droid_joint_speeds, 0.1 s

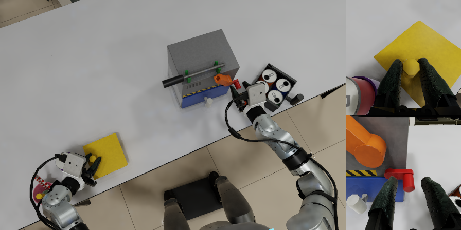R joints -18 -40 14 0 53 23 -20, 411 -222 124, 95 0 -31, 0 -100 0, 33. L joints -32 64 -12 37 -22 17 -64, 352 281 77, 59 -50 -63, -65 -76 0, 20. Camera 175 81 869, 28 -10 -96, -33 -94 0

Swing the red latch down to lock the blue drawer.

[0.01, -0.01, -0.01, -0.01, 0.01, 0.01, 0.00, 0.54, 0.00, 0.00, 0.00, 0.00, 0.00, 0.00, 0.00, 1.00]
